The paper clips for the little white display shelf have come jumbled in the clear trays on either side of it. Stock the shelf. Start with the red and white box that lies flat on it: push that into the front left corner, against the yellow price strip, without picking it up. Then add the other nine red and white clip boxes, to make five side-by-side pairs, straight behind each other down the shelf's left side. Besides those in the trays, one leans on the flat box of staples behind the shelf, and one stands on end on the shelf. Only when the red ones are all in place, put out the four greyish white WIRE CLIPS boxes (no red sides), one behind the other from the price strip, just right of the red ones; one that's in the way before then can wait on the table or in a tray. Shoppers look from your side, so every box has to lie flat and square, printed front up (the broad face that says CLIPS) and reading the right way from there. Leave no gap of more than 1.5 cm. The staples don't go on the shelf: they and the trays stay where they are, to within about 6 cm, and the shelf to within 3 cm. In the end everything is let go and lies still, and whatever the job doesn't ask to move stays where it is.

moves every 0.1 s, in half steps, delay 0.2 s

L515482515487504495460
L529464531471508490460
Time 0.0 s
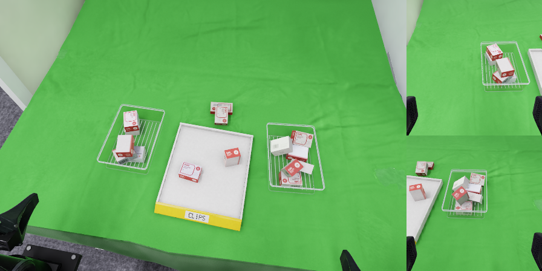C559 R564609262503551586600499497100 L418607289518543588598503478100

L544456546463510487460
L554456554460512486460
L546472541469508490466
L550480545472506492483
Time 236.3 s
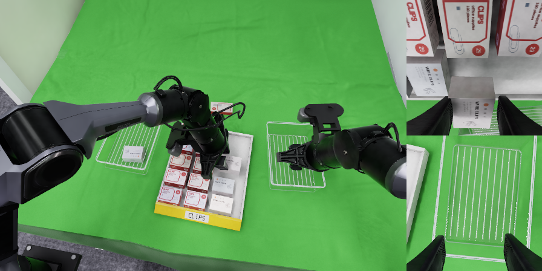C559 R558645317498592539600501503050 L514657322531595493523499597037

R503506493
R503504495
R502504498
hold
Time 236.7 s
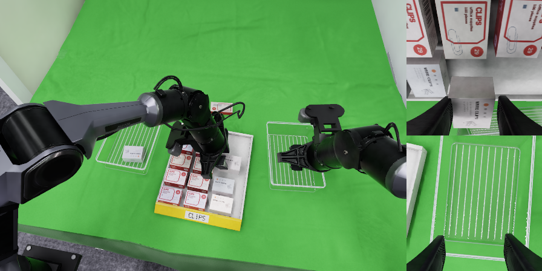C559 R559645317498593538600501503050 L514657322531595494522499597037

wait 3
L496508501501500504490
L494518501501498506490
L496526501
L500528498
L499528496
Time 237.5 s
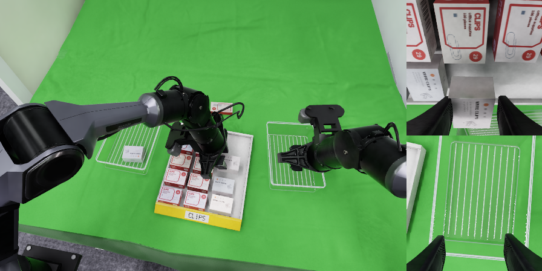C559 R559645317498593537600501503050 L513658323530595495522498598037

L497520495
L496518493
L496518493
L498522492
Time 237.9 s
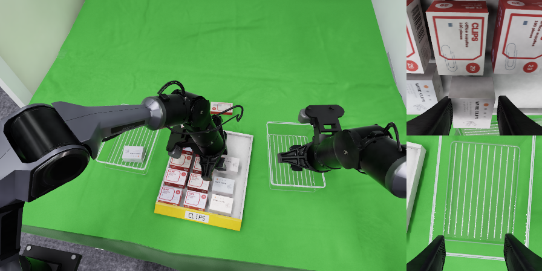C559 R559645317498593537600501503050 L513661323529596496521498598037

L498524490
L498520490
L498512490
L500506492
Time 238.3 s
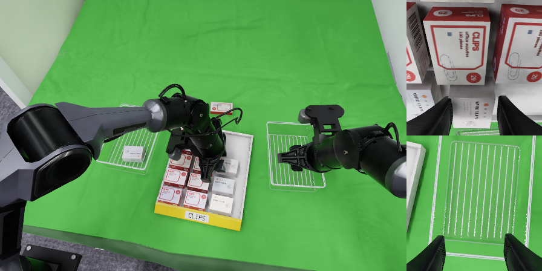C559 R559645317498593537600500503050 L513664323529596496521498598037

L500504492
L500504492
L500504492
L501504494
L499504496
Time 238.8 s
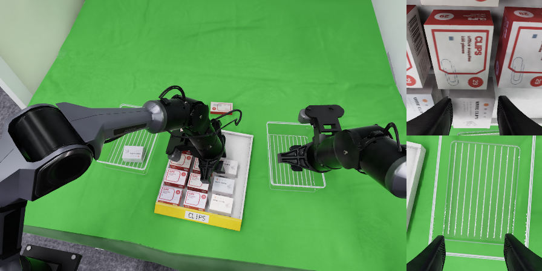C559 R559645317498593537600500503050 L513665323529596496521498598037

hold
hold
hold
hold
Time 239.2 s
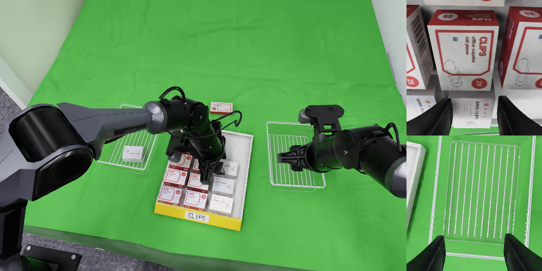C559 R559645317498593537600500503050 L513665322529596495521499598037

L500500500500500500514
L500500500500500500506
hold
hold
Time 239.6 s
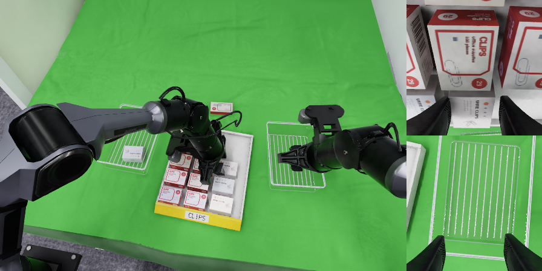C559 R559645317498593537600500503050 L513665322529596495521499598046

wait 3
L496482501
L494466501
L492450502
L491438504
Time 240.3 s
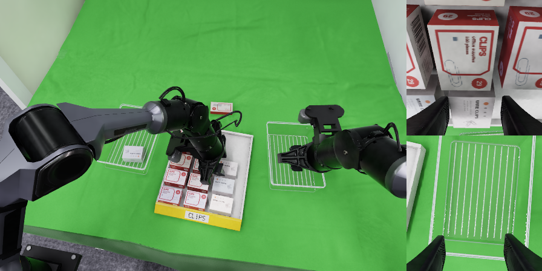C559 R559645317498593537600500503050 L513665322529596495522499598044

L469444525504498501500
L446454544509496502500
L432464555509494502500
L419474554509494504500
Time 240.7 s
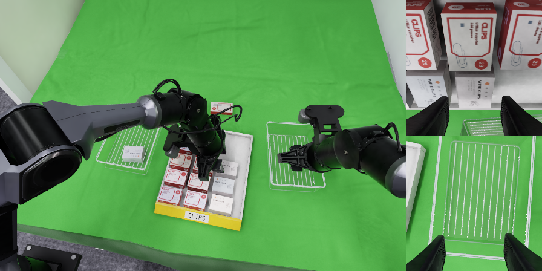C559 R559645317498593537600500503050 L510657324530595496521498598044

L416480546508494507500
L415482543508496507500
L414484539506496507500
L411486535506496507500
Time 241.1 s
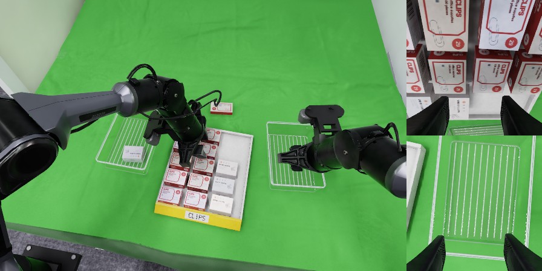C559 R559645317498593537600500503050 L499655331528596500517495598044

L411488531504496509500
L407492524504496509500
L404496518502496510500
L405498514502496510500
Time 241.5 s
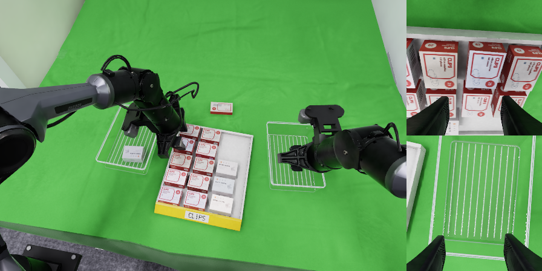C559 R559645317498593537600500503050 L486654336525597503514493599044

L406500508500496510500
L407502503500496510500
L412502500500496510500
L436500499500498508500
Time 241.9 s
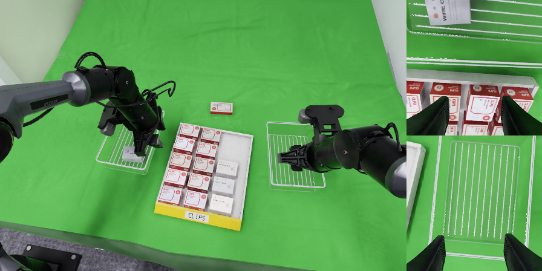C559 R559645317498593537600500503050 L470655338520598503511495599044

L446500497499498506500
L452500496499498506500
L454502493
L458500495499500504500
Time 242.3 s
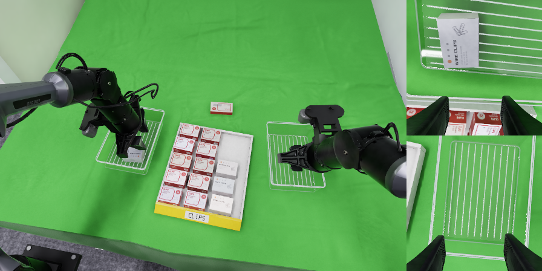C559 R559645317498593537600500503050 L461656337516599502509497600044

L465498497
L471498498499500504500
L475498499
L475498499
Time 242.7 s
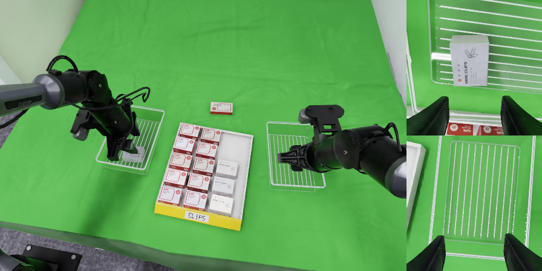C559 R559645317498593537600500503050 L456658336515599500509498600044

L473498498501500504500
L475496497
L482494500
L486492503
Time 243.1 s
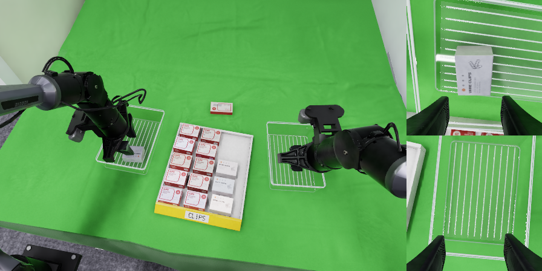C559 R559645317498593537600500503050 L454658335514599499508500600044

L491492504
L491492504
L491492504
L491492504
L493494504
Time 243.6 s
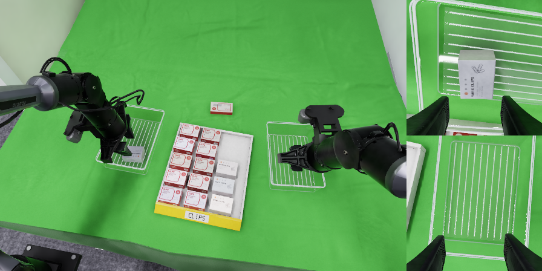C559 R559645317498593537600500503050 L453658335513599499508500600044

L496498501
hold
hold
hold
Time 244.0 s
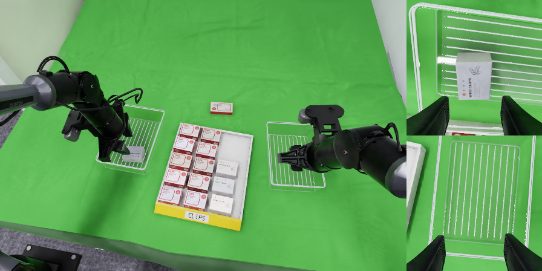C559 R559645317498593537600500503050 L452658335513599500508499600044

hold
L502520502498498498511
L505536503499498496511
L507548503497500497506
L509548502
L508540500
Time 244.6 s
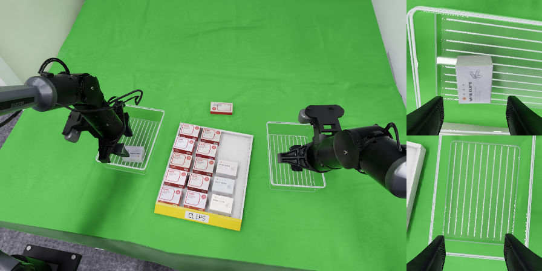C559 R559645317498593537600500503050 L452661335513599500509498600053

L508534500
L508530498
L508528498
L507528496
